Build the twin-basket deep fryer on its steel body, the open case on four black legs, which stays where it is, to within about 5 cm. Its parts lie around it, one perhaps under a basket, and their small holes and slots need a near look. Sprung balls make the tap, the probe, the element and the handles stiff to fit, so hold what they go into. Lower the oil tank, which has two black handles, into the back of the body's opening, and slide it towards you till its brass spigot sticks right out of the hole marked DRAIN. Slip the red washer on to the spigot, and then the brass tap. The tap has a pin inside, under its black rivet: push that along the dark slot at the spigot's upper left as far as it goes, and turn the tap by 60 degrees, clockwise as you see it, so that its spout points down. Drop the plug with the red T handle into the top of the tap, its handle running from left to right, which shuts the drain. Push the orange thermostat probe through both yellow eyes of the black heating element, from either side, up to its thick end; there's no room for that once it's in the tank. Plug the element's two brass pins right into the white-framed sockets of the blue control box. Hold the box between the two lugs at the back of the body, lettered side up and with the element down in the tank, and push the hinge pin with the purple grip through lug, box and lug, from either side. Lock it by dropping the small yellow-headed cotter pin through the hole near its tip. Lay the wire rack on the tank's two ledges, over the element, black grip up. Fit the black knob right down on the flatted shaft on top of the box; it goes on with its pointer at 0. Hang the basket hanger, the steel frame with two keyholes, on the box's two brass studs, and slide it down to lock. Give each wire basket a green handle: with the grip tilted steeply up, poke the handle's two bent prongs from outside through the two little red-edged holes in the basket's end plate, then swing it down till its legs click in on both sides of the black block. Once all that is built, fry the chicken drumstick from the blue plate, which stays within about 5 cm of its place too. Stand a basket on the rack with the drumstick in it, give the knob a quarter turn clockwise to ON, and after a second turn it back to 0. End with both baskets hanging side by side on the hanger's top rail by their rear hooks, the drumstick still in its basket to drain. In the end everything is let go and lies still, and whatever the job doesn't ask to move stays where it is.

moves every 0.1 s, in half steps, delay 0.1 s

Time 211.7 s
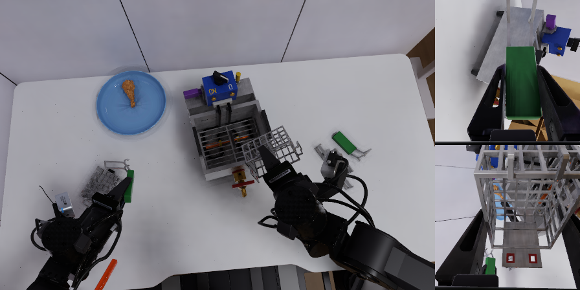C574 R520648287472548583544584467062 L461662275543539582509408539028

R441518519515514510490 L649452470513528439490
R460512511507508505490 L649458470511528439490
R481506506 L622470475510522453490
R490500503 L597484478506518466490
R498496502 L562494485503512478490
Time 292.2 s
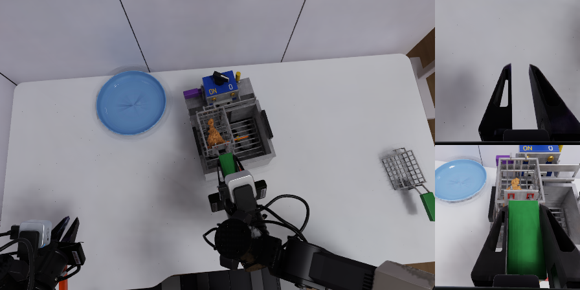C574 R504650285474531592596501527028 L425666257505564577600500494017

R502524500502500500490
R502524498504500500490
R503520494
R505514491504500500490
R501508492
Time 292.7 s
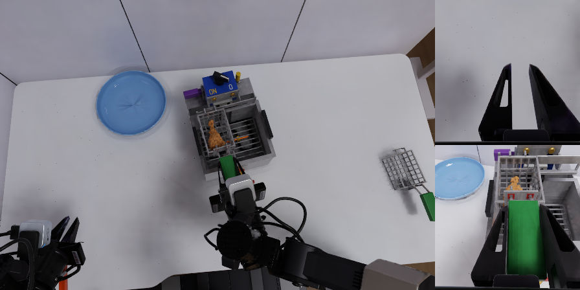C574 R505653284474527593597502526028 L425666257505564576600500494017

R501508494
R500506496
R500506496
R500506496
R500506496
R500506498
R498504498
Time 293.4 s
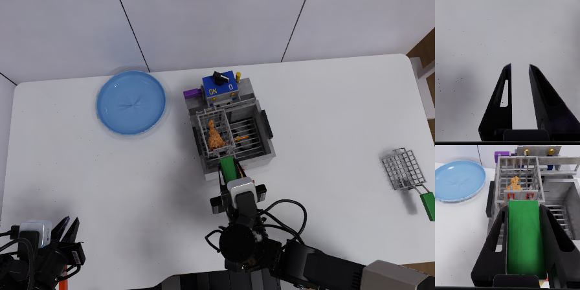C574 R505653284474526593597502526028 L425666257505564576600500494017

R498504498
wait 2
R498504504
R497502508
R499504510
R501508510
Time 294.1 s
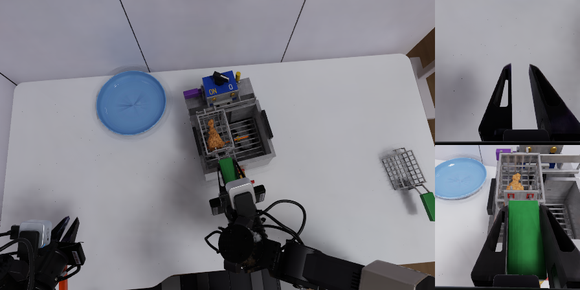C574 R504654284473527592596501527028 L425666257505564576600500494017

R501506510
R501500508
R501498508
R501498508
R501498508
R501496508
R501496506
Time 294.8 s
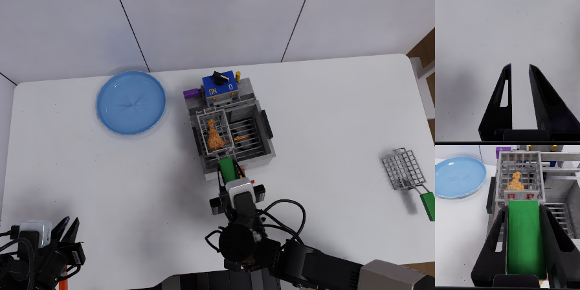C574 R505655284473527592596501527028 L425666257505564576600500494017

R501498504
hold
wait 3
R500504500
R500508500
R500506500
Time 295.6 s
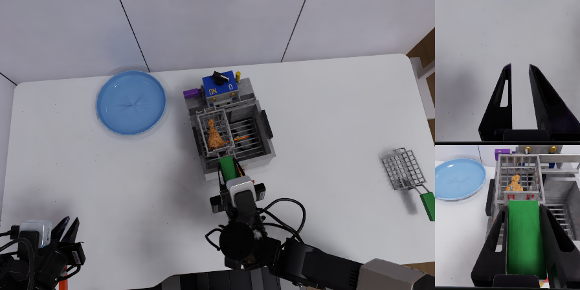C574 R505655285474527593596502527028 L425666257505564576600500494017

R500504500
hold
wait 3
R500500500496500498490
R500496502492500497490
R500494504490500497490
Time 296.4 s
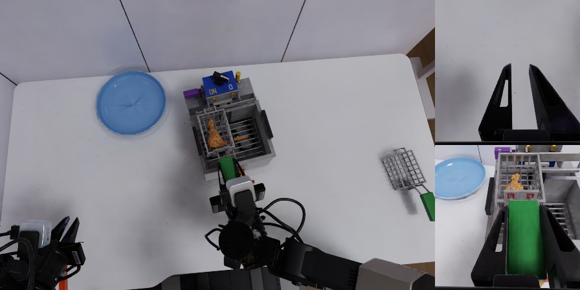C574 R505655285474529592596502527028 L425666257505564576600500494017

R500496504488500497490
R500498502492500499490
R498496500
hold
hold
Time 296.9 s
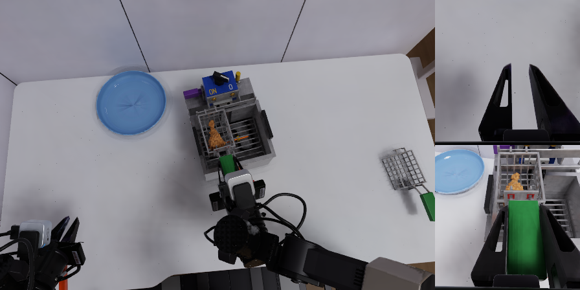C574 R505655285475534591596501527028 L425666257505564576600500494017

hold
hold
R500498498500500500515
R500498498500500500515
R500498500500500500512
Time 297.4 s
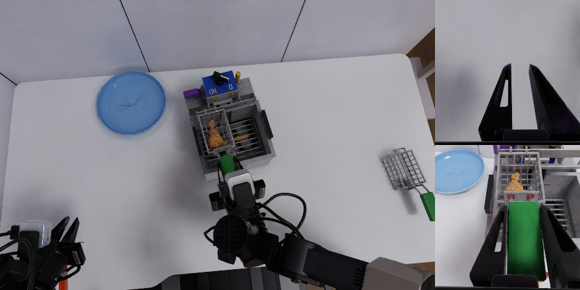C574 R505655285475534591596502526040 L425666257505564576600500494017

hold
hold
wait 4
R509506477
R516510456
R517516440
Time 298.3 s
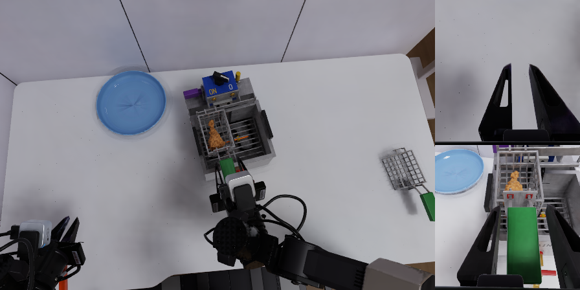C574 R506656282476534591597501525041 L425666257505564576600500494017

R519510440
R516508452
R510504465
R504502482
R501500492
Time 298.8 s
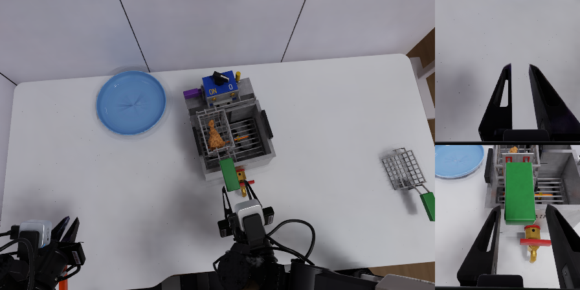C574 R509658272475534590596501526041 L425666257505564576600500494017

hold
hold
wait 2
R510508481
R519516462
R557522481
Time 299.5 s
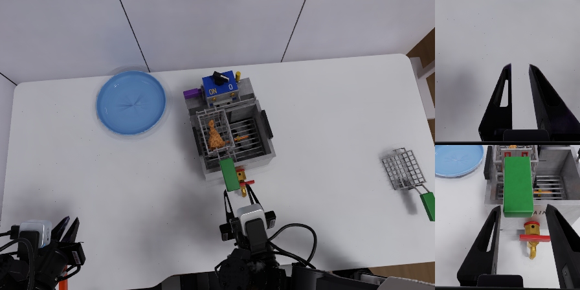C574 R510659270475534591597502525041 L425666257505564576600500494017

R592522509
R623516545492502499508
R633512567486504498508
R642506572488508501505
R649506565492510501500
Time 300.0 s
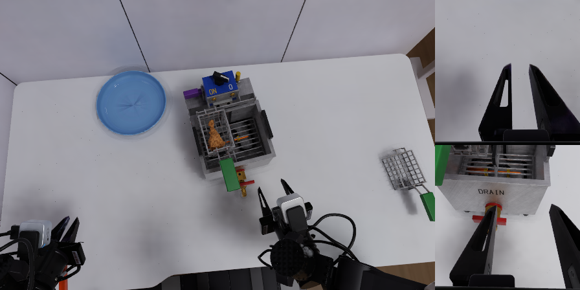C574 R535667277474544586595499530049 L425666257505564576600500494017

R652510561494516499500
R653512563494524499500
R655512553496528501500
R660514542496532501500
R662520524494528497500
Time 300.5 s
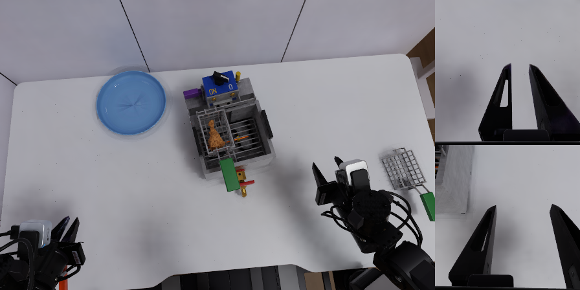C574 R568672289483551584598500520049 L425666257505564576600500494017

R662518514496526498500
R663524498496524500500
R667530488494520499500
R667524466502518500500
R670516448510520503500
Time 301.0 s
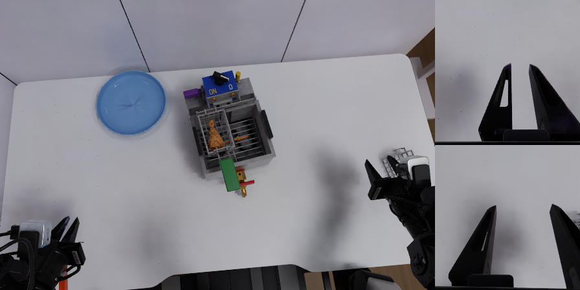C574 R599675289489552585599498513049 L425666257505564576600500494017

R649514434513516506500
R632510429516510504500
R609514431513506506500
R592516437511504507500
R573518450509500509500
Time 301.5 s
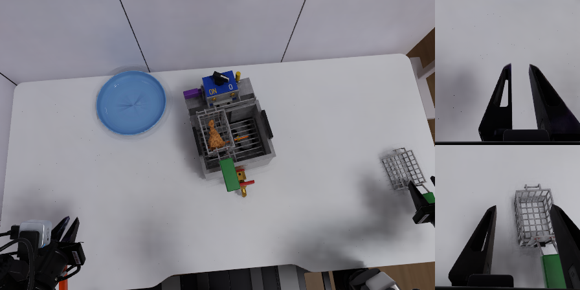C574 R621677275487542590599496516049 L425666257505564576600500494017

R558518457507494511500
R547518461507490511500
R545516463508492513500
R533514478504498515500
R521512493500504514500
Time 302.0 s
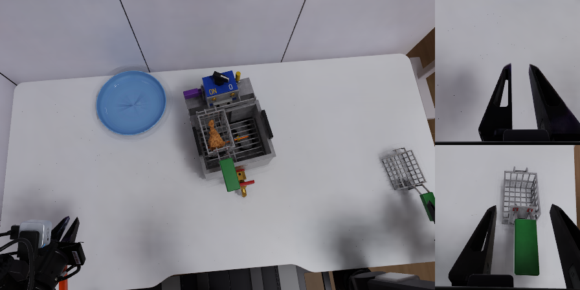C574 R630680266477535591597499525049 L425666257505564576600500494017

R508506499
R504500500
hold
R501520508
R500540514
R492544515500496500494
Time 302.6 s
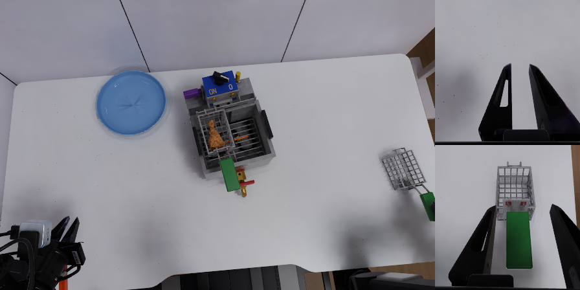C574 R631684268478535591597499524049 L425666257505564576600500494017

R490540515502496502494
R495534511
R493532507
R496522503
R496516501
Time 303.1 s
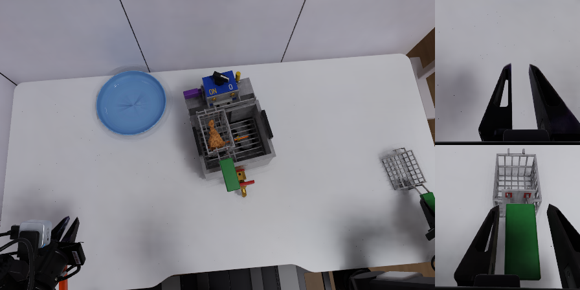C574 R630691270476534591597499525044 L425666257505564576600500494017

R498508500
R498504500
R500502500500500500460
R500502500500500500460
R498502500500500500471
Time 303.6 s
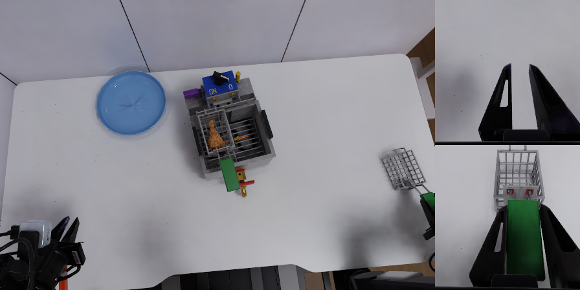C574 R630692270476534591597499525028 L425666257505564576600500494017

R498502500500500500473
R500500500500500500473
R500500500500500500473
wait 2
R500480500
R500458500
R504446500
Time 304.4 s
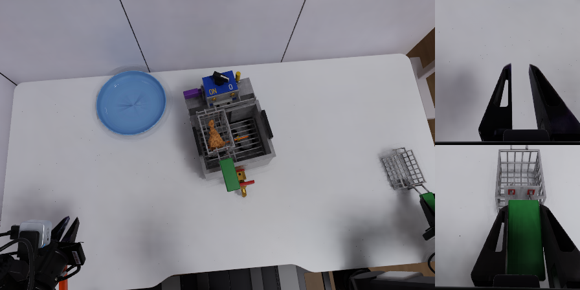C574 R629690270475534591597503525028 L425666257505564576600500494017

R506442501
R504462500
R504482500
R502494500
R502496500
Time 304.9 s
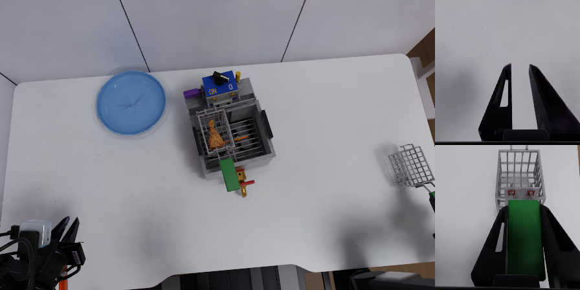C574 R630683270476534591597501526028 L425666257505564576600500494017

R502496500
R502496500
R502496500
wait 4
R455476523
R412454546
R374432557504492486490
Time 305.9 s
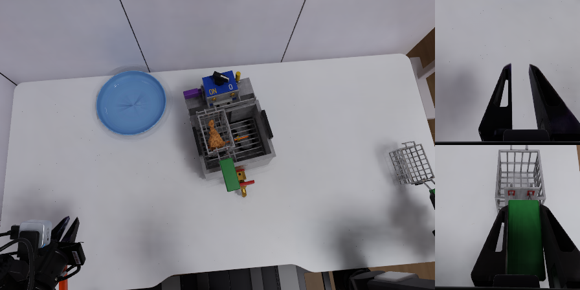C574 R625680274477535591597509521028 L425666257505564576600500494017

R364424556506490483490
R361422551508488483490
R357422545508486487490
R355422533509486491490
R352420526509486493490
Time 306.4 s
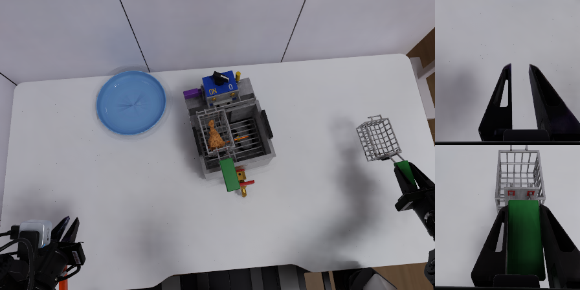C574 R598666286480538590598504520028 L425666257505564576600500494017

R345416513509486495490
R334414504506486499490
R323412495506486501490
R312410491506486503490
R302424484504486502490
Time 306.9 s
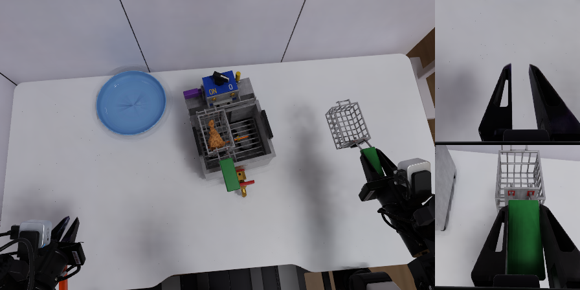C574 R574652289480536591598501521028 L425666257505564576600500494017

R295440481504488502490
R296464475502488500490
R298486473500486500490
R310508473498486498490
R338528476497486494490
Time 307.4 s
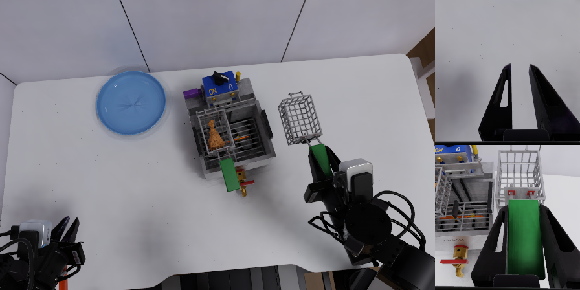C574 R539643286476533592597504524028 L425666257505564576600500494017

R397544487497494494490
R436550492
R470532496
R488514499
R496502500
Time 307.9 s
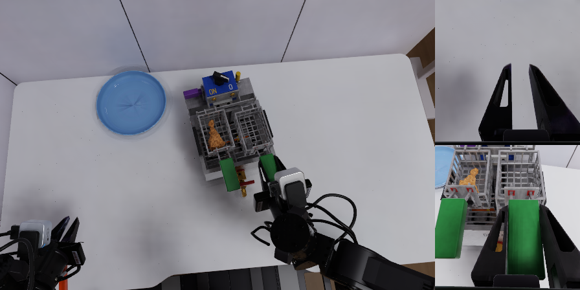C574 R525652285475536590596500526028 L425666257505564576600500494017

hold
hold
R495490509
R490480519
R491482527496500501490
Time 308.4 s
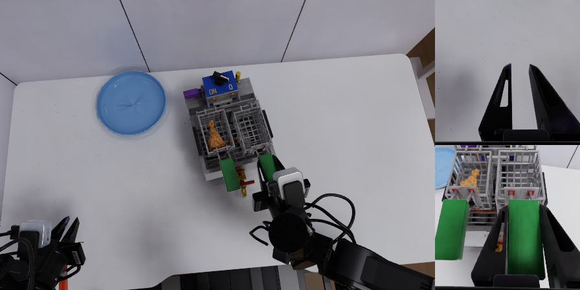C574 R524649286475535590596501526028 L425666257505564576600500494017

R492490529494500499490
R497504522494502497490
R498518514
R500524504
R502524500502500500490
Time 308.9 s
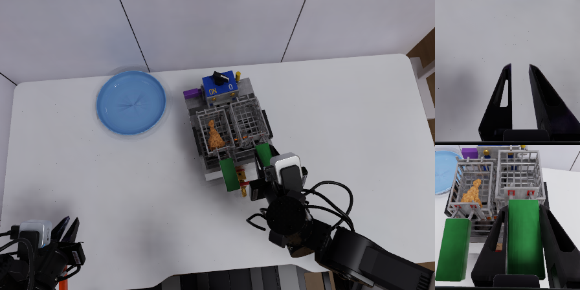C574 R523650290475538589596502526028 L425666257505564576600500494017

R502520498
R502518498504500499490
R502506500
hold
hold
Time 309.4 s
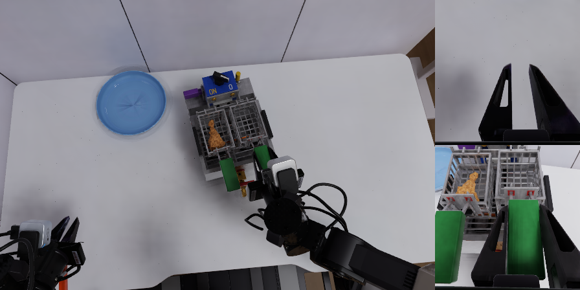C574 R523654290475537590597501526028 L425666257505564576600500494017

hold
hold
hold
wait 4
R500504498
R500510496
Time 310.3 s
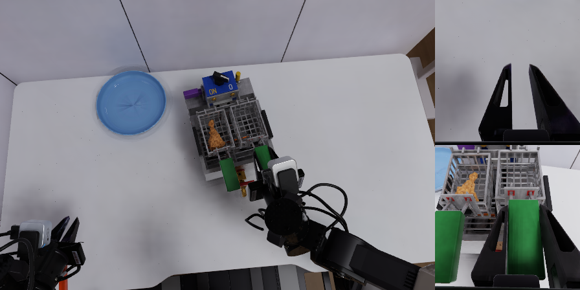C574 R523653290475536590597502526028 L425666257505564576600500494017

R500508496
R500504498
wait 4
R500504500498500500490
R500506500496500500490
R500506500
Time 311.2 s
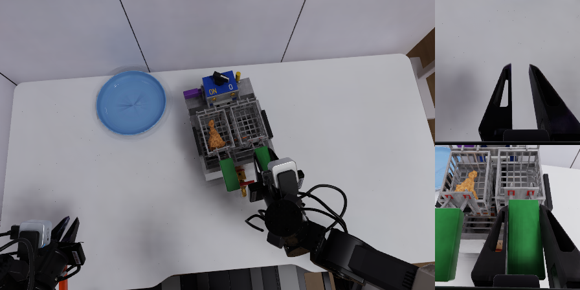C574 R523654289475536590597502526028 L425666257505564576600500494017

R500506500
R500506500
R500506500
R500506500
R500506500
R500504500
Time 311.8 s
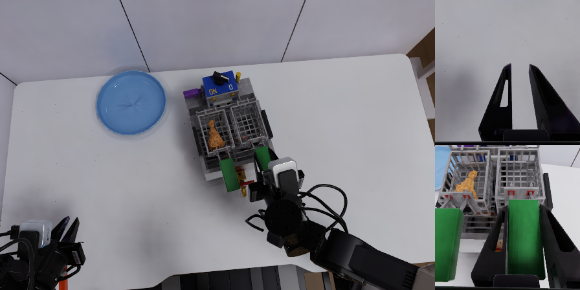C574 R523654289475537590597502526028 L425666257505564576600500494017

R500502502
R500502504
R500502504
hold
hold
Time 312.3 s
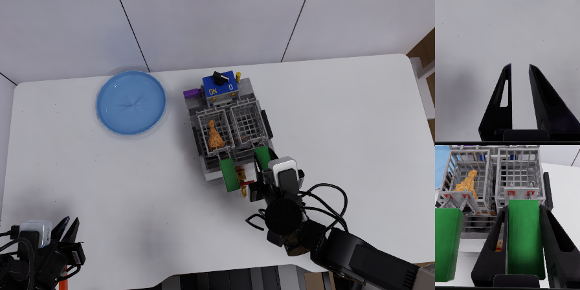C574 R523655290475537589596502526028 L425666257505564576600500494017

hold
hold
hold
R500502502
R500504504
R500504504
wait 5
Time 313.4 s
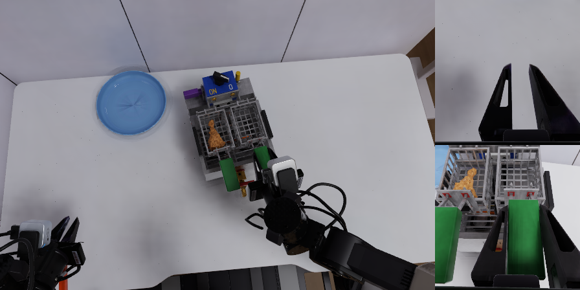C574 R523655290475537589596502526028 L425666257505564576600500494017

R500498500500500500515
R500498500500500500515
R500500500500500500512
hold
hold
